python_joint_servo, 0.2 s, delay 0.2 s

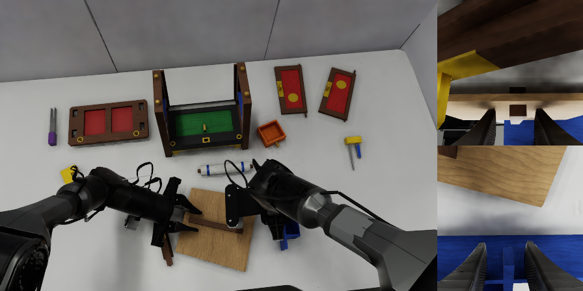R joints 39 115 -68 -12 56 -44, 283 -128 50, 0 -18 -98, 100 -4 0, 31. L joints -17 125 -61 -67 56 -35, 277 48 29, -23 -73 -65, 95 -31 0, 30. Camera 156 6 760, 37 -4 -93, -9 -100 1
right.servo_j([0.682, 2.009, -1.193, -0.213, 0.983, -0.760])
right.gripper.move(0.031)
left.servo_j([-0.295, 2.181, -1.066, -1.172, 0.973, -0.615])
left.gripper.move(0.030)

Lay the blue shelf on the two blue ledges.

right.servo_j([0.682, 2.009, -1.193, -0.214, 0.981, -0.759])
right.gripper.move(0.000)
left.servo_j([-0.295, 2.182, -1.070, -1.171, 0.974, -0.618])
left.gripper.move(0.000)
